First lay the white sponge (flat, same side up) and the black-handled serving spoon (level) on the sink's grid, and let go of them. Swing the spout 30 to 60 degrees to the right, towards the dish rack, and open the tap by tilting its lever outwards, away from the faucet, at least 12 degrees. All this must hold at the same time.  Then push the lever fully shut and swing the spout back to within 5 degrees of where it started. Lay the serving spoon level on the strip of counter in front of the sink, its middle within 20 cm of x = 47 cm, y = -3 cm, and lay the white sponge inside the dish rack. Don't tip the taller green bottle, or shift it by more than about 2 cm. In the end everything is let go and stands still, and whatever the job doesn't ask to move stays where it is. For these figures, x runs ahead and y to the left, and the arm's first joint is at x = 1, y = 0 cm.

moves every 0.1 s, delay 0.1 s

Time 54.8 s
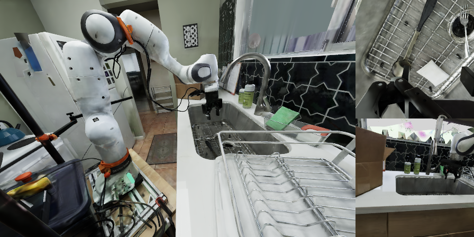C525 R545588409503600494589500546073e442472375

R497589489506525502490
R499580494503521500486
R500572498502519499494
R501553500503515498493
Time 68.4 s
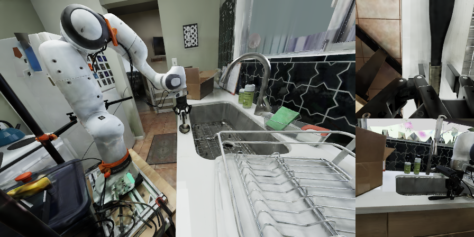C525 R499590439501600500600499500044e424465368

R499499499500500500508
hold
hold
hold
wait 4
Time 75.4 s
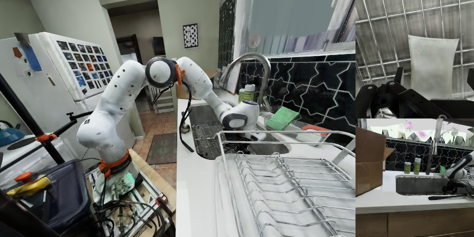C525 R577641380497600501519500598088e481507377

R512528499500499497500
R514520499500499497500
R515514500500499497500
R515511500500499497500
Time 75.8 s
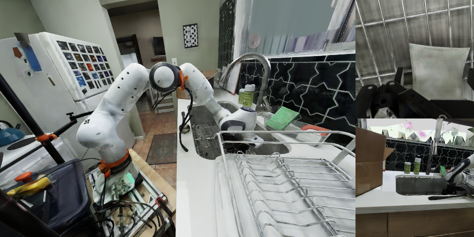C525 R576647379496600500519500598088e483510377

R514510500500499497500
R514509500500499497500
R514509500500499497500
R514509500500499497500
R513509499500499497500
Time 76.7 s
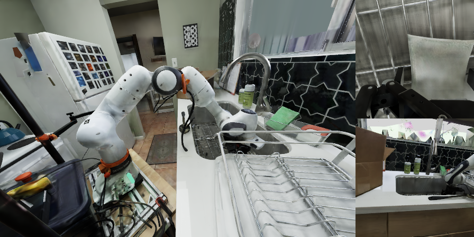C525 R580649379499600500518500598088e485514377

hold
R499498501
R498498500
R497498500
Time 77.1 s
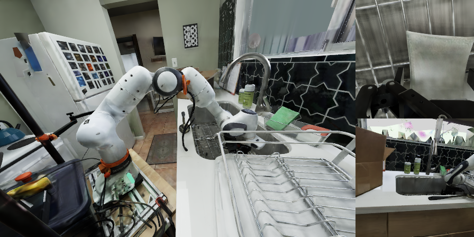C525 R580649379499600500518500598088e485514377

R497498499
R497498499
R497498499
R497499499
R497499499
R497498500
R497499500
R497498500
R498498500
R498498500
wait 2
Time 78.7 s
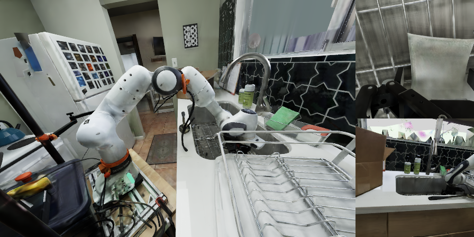C525 R580649379499600500518500598088e485513377

R501501501500500500460
R501501500500500500460
R501501500500500500460
R501501499500500500460
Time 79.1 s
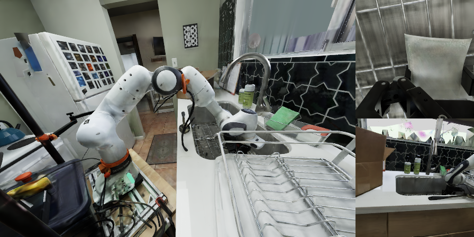C525 R580649379499600500518500598067e485513377

R500502499500500500460
R500502499500500500460
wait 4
R501486500
R501471500
R500444499500501500490
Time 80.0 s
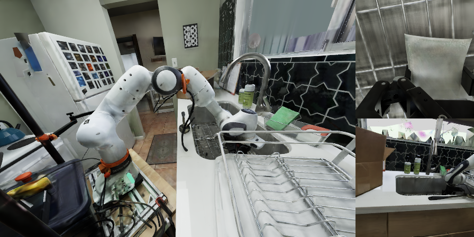C525 R580648380500600501518499598067e484511377

R496421498
R489404497499502501490
R482396496499502502490
R475395495498502502490
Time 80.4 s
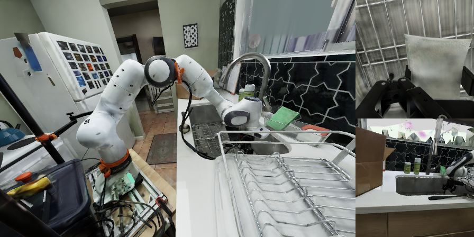C525 R583625380501600503519497598067e478501375

R472398493497502503490
R470401492496503502490
R471403491496504502490
R472404491496504502490
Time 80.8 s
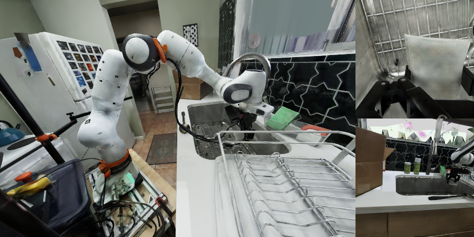C525 R578595380501600504519496598067e466486372

R473404491496504502490
R474406483496505502490
R475407476495505501490
R477417457495505501490
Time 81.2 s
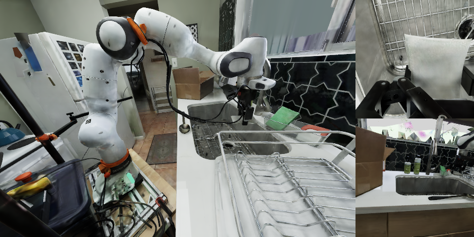C525 R572568378500600505520495598067e454476368

R478427442495505501490
R480449423495506501490
R481466411495504501490
R482483403496503501490
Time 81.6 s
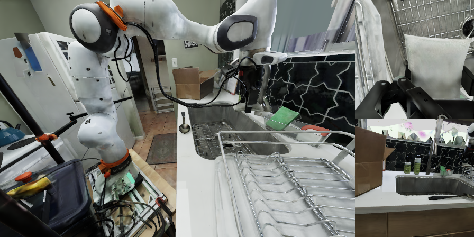C525 R566549360501600504524496597067e446472363

R481494402496503502490
R480499403496503502490
R480499406496502502490
R482504410497502502490
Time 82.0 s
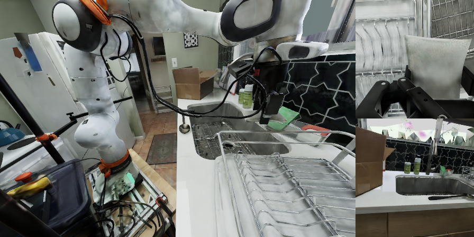C525 R562549330501600503526497596067e445471357

R484510413497502501490
R489536433498502501490
R496559453
R502571475
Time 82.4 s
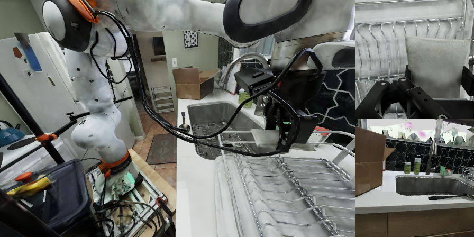C525 R556556307500600503527498596067e447472353

R505573489
R505557496
R505540498
R505522498
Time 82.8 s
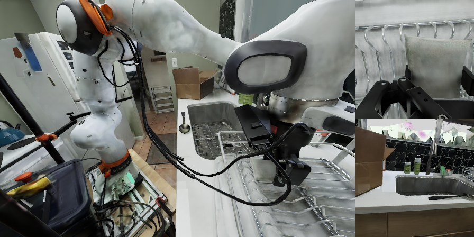C525 R556578305498600502527499596067e452475353

R505511498
R505504498
R505501498
R505500498
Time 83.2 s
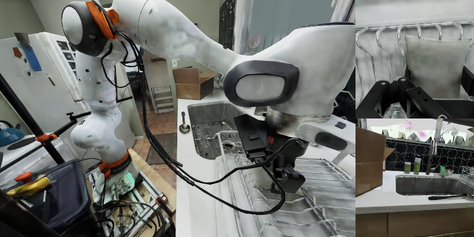C525 R556581305498600502527499596067e454476353

R506499498
R506498498
R506498498
R506498498
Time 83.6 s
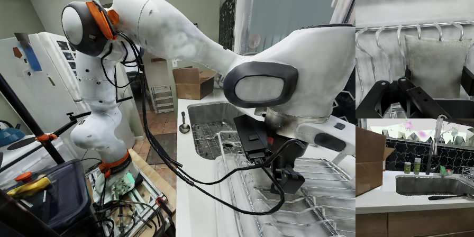C525 R556581305499600502527499596067e454476353

R505498498
R504499499
R503499499
R502499499
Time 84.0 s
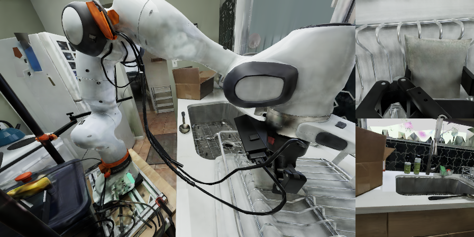C525 R557581305500600501527499596067e454476353

hold
hold
R501499499499501501521
R501499499499501501521
R500500500500501501521
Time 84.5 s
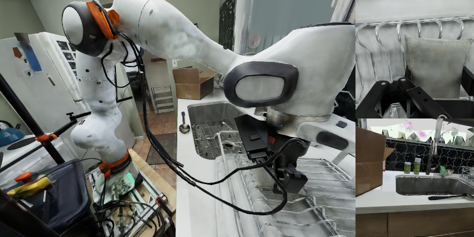C525 R557581305500600501528499596074e454476353

R499500500500500501514
R498500500500500501505
R498500500
R498499500
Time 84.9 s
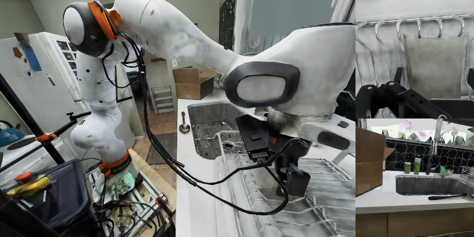C525 R558581305500600501528499596088e454476353

R498499500
R498499500
R498499500
R498500500
hold
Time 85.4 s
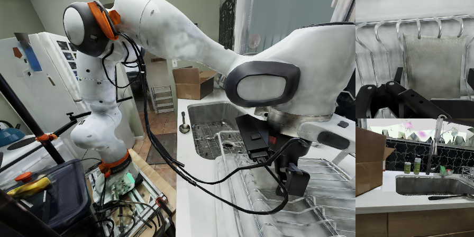C525 R558581305500600501528499596088e454476353

R499486500
R499472499
R499449499
R497431499
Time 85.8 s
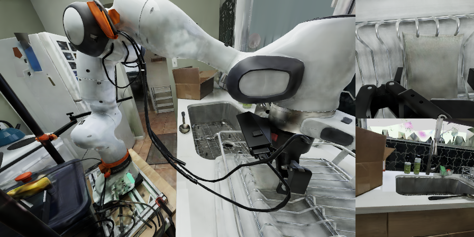C525 R558576305499600501528499596088e453475353

R496427499
R495430499
R495448498
R496464498
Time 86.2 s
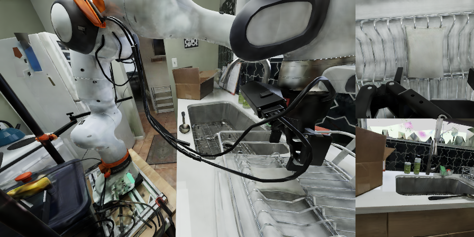C525 R558555305500600502528498596088e449473353

R497479497
R497488497
R498493497
R498495497
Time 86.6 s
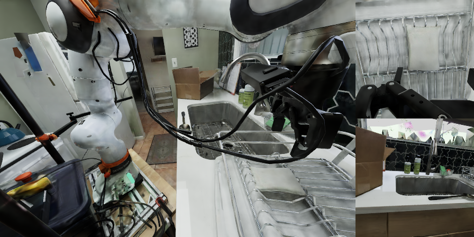C525 R558549305500600502528498596088e448472352

R498497497
R498498497
R498499497
R498499497
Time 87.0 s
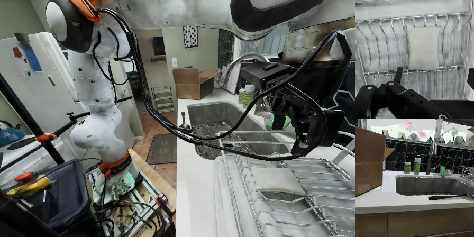C525 R558549305500600502528498596088e448472352

R498499497
R498499498
hold
hold
hold
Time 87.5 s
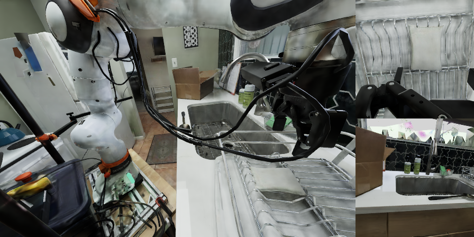C525 R557548304499600501528499596088e448472352

hold
hold
hold
hold
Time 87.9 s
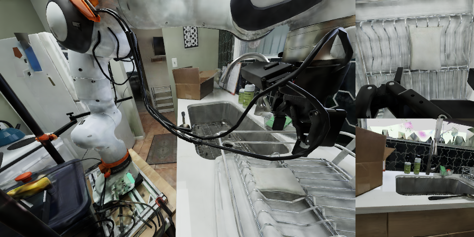C525 R558548305499600501528500596088e448472353

hold
hold
hold
hold
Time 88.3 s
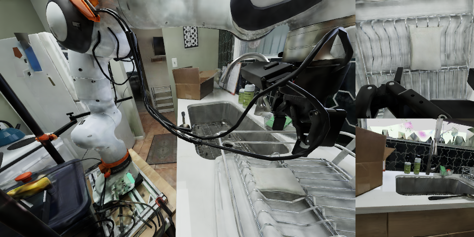C525 R557548305499600501528500596088e447472353

hold
hold
hold
hold
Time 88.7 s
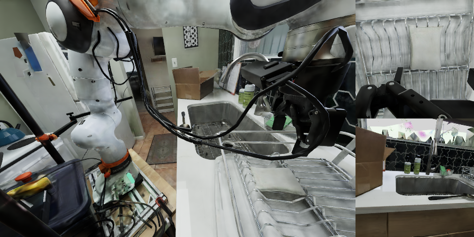C525 R557548305499600501528500596088e447472353

hold
hold
hold
hold
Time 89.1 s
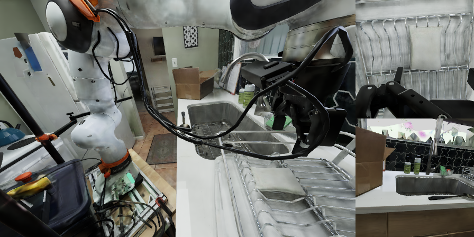C525 R557548305499600501528500596088e447472353

done
